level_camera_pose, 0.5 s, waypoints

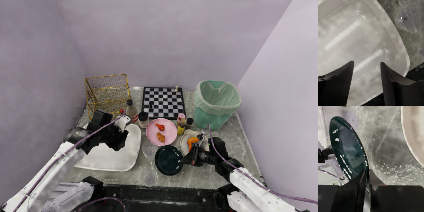R 149 729 235, -73 57 38, 63 78 4, 4. L -176 642 294, 37 82 44, 77 -1 -64, 46. Camera 809, 2 77 63, 100 -3 0
R537682309427557538563578504004 L456661324537582544577499436046

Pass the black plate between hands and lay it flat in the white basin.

R540663306427561532565576502000 L465656318551578537582471450045
